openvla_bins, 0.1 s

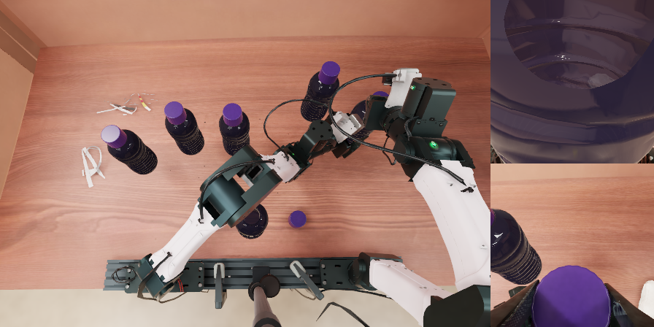R 318 -146 644, 7 -55 83, 100 6 -4, 46. L 316 -102 774, 88 -38 29, 45 84 -30, 75. Camera 787, -2 -31 -95

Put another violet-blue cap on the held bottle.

128 129 130 127 128 128 114 128 128 128 128 128 128 193
